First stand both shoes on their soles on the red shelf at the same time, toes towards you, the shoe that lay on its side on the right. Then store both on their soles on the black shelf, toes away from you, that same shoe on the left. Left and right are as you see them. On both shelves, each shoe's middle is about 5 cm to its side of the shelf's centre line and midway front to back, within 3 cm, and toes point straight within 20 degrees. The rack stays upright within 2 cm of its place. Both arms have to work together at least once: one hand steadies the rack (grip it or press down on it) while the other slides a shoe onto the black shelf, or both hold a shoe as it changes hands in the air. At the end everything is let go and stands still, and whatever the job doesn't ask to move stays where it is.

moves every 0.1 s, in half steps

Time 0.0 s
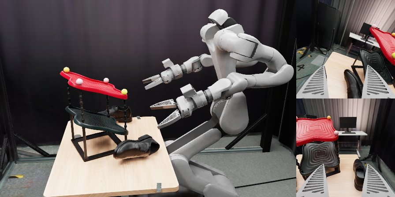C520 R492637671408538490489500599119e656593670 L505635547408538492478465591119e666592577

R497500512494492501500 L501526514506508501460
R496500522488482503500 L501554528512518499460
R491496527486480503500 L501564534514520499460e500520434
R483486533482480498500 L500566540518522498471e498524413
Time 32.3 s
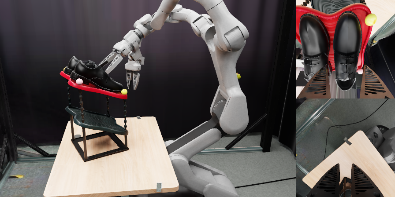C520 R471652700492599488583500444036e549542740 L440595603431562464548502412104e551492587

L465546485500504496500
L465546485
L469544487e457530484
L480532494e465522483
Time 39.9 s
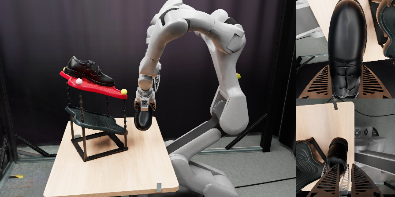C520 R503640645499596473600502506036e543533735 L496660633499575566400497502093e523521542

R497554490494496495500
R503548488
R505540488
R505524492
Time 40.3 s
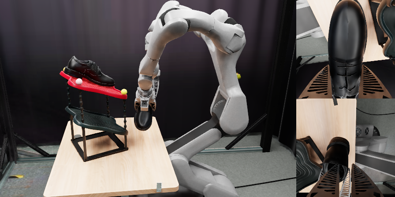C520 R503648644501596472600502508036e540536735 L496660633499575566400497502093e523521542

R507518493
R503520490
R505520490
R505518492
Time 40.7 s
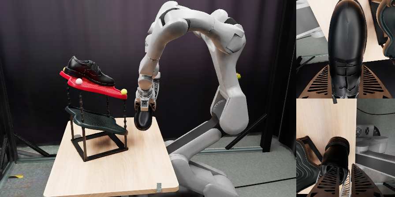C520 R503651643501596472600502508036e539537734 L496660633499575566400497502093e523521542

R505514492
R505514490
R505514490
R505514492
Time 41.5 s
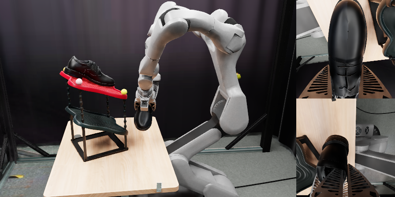C520 R503654641501596472600501507009e536537733 L496660633499575566400497502093e523521542

R500504500500500500491
R500504500500500500491e502508502
hold
hold
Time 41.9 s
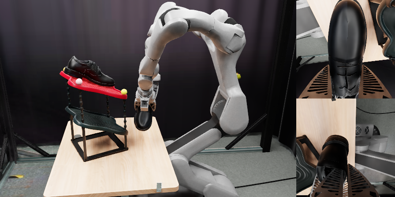C520 R503654641502596472600501507009e536538733 L496660633499575566400497502092e523521542

hold
hold
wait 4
L502500500500500500520
L502500500500500500520
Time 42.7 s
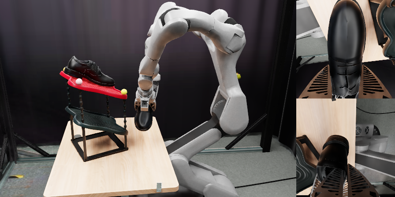C520 R503654641501596472600501507009e536538733 L496660633499575566400497502099e523521542

L502500500500500500519
L498502498500500500505
hold
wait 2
L498478480
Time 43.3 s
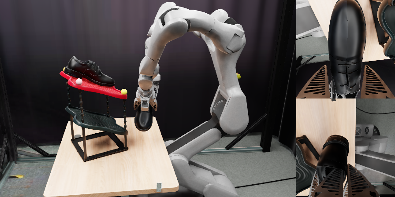C520 R503655642502596472600500507009e536538733 L496660632500575566400498502109e524520541

L498456460
L496440453
L495456471
L483450488500490500500
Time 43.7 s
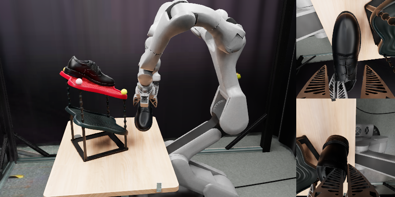C520 R503655642502596472600501507009e536538733 L496650626499574567400498501109e530514536

L476438496500480498500e539462468
L471434491498476500500e546460464
L465444493496472500500
L460446500496468498500
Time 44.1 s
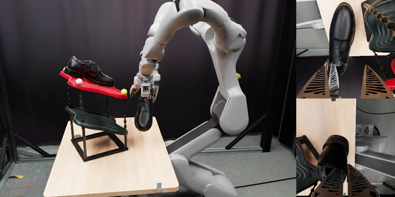C520 R503655642502596472600501507009e536538733 L490636628488573567401499484109e537506532

L470460499496474498500
L470462501498472500500
L461456504498466500500
L474472500496476498500
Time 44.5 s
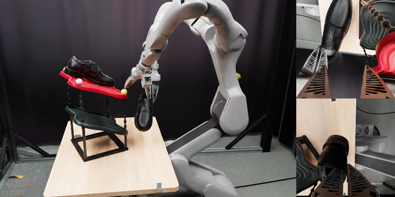C520 R503655642502596472600501507009e536538733 L482626631474572565407499464109e542500532

L474476500496476498500
L462470502498466498500
R474500518500516504491 L458470502498464498500
R449500533501530506491 L458476496496464498500
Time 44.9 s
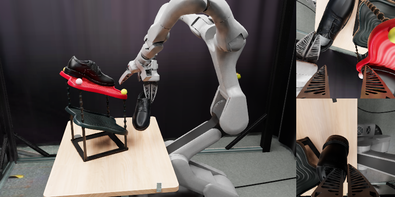C520 R500655643498596472600503501009e537539734 L472618634460571558418501443109e544496535

R463500529502524502491 L477492492494476497500
R452498516497524506491 L477494490496478498500e497498508
R437496510495532510491 L463488488498468498500e495500512
R453498510497524506491 L477496490496478496500
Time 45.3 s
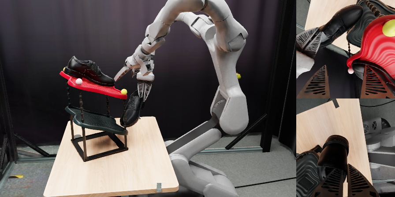C520 R489654647487595472598508483009e539542735 L465613634450571550430501428109e544495538

R463500490491518505491 L481498492498480498500
R451496471485520507491 L471494491498474498500
R447494465485520509491 L470490497500476498500
R449498463485520509491 L466484499502474500500
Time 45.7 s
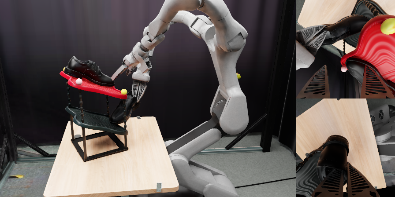C520 R478653643477592467594512469009e538545735 L459611633443571541443502418109e544494542

R448500457481520510491 L462482496502470500500
R453500463483518508491 L468486499500476500500
R453502463481520508491 L466486497500474502500
R444502458479522510491 L462482494502468502500e483508529
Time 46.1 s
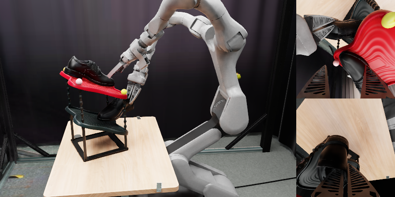C520 R469653637467586461589514457009e538548735 L453608632436571531458502409109e542493548

R459502468483518506491 L472488497502476500500e484510519
R459506470483520508491 L476494496502478500500
R445506465479526512491 L473490493502474500500
R443504464475528512491 L472486497502472502500
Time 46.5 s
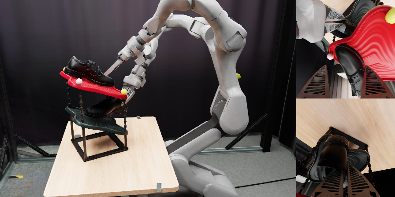C520 R458653630454577456580515442009e537553735 L446604631431569520476503403109e540495552

R449506469473528511491 L472486495502472502500
R450504473473528511491e500550498 L476488498502474502500
R450504475475528512491 L476488496502476502500
R448522477475528512491 L480490496502478500500
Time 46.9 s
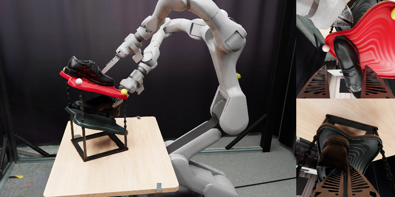C520 R445652625436562454563509423009e535563733 L440600630426567506496505400109e538496561

R444534477475526510491 L482492496504478500500
R465526483485516505491 L490496499502486500500
R491526491496504502491 L492498497500486500500
R497524494 L490494495502482502500
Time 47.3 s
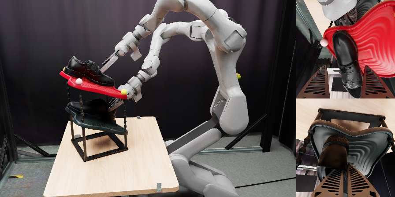C520 R439658623430556456556505417009e532570730 L437598629425566498508506401109e537497566

R494514499498502502517 L488492497502482502500
R498502498498500500517 L490494497502482502500
R498500500498500500515 L490494497502482502500e510498543
L492496497502484500500e514496546
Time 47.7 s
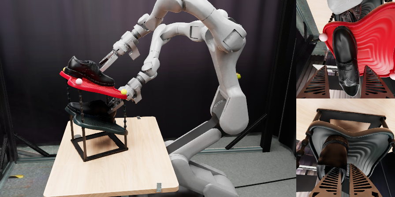C520 R439659622430555455556504417024e532570730 L435597628425566490520508402109e537498573

R519482514502500496500 L490488499502488502500
R542466526505500492500 L492490497502488504500
R532472523505502494500e532488525 L498496496500492502500
R532472525507500495513e534486523 L500498498500492500500e515494530
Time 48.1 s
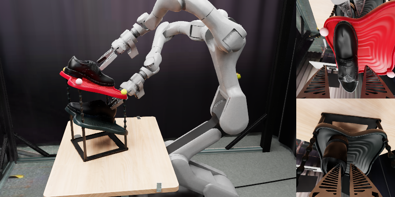C520 R445654626431558457556505417027e537568733 L433595628425565485527510404109e538498577

R551474531509496489513 L498498496502490500500e517494534
R536476524507496493508 L494490501500494502500
R521482514511488493500 L496494500500494502500
R531494513519478488500 L498498496500492500500
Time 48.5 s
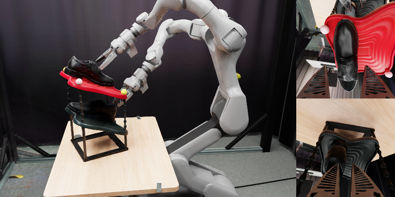C520 R452651629438566457562507422036e541564737 L432594628425564482531511406109e540498582

R531490517523474488500 L499500494500492500500
R526488519523472490500 L498500496500494500500e510498521
R526488525521472490500 L500502496500494500500e512498519
R529488529521472490500 L498494500
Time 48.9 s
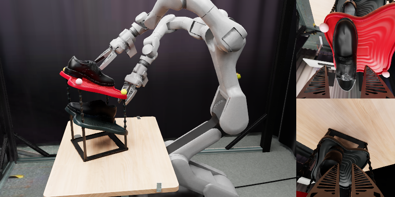C520 R460651632454578457578512438036e540557737 L432593627426563479535511407109e541498585

R531482535523472490500
R536478540523472490500 L500500498502496500500
R540474546521472490500 L502500498
R544472548521472490500 L502502498
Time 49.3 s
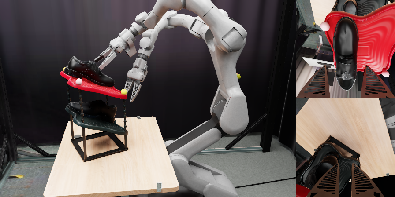C520 R469648640469587461590513458036e540551737 L431593627425563479536512407109e542498586

R525480533513484495500
R529480529511486495500 Le509496509
R545480536515482491500e508470501 Le511494509
R541480538515484491500e506466501 L498494502
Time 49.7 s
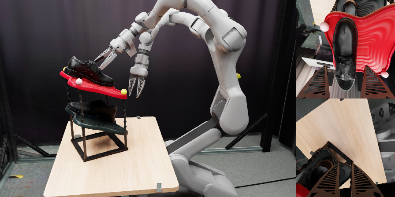C520 R476645645478591466594511469036e541547737 L432593627426563478537512408109e542498587

R527476529511488495500
R524480524509490495500
R524486520508492497500
R520490518506494497500
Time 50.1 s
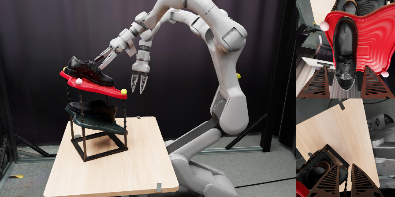C520 R482641650484594471597510477036e542543737 L431593627426563478537512408109e543498587

R519492516504494496500
R513494513504496498500
R511494511504496498500e504478498
R511496511e504476498
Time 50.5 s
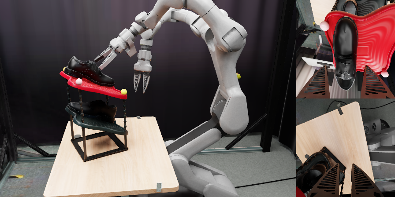C520 R485641653487595473598508481036e543542737 L431593627426563478537512408109e543498587

R502486504502496500500
R504488504
R506494505502498498500
R504498502
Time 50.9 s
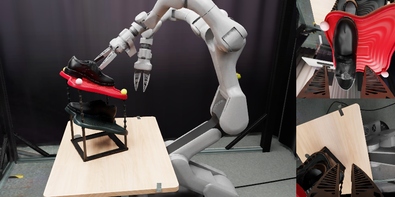C520 R486640654488596474598508483036e544539737 L431593627426563478537512408109e543498587

hold
hold
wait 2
L484516496500502496500
L469532493501504492500
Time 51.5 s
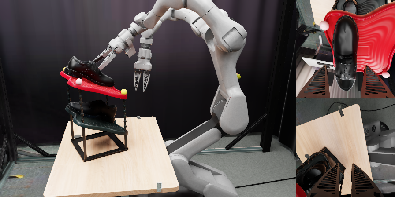C520 R486640654488596474598508483036e543539737 L429595626426564479537512408109e542499587

L463542490501502494500
L461540490
L461542492
L464540495
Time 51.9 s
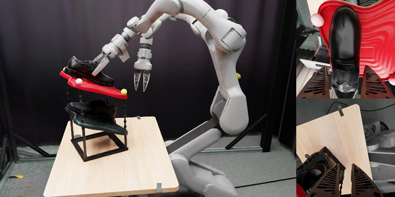C520 R486640654488596474598508483036e543539737 L421602624427565479537512408109e536505587

L478528498e475526492
L492514501500502498460e485514489
L500508498500502498460
L500502500500502500460
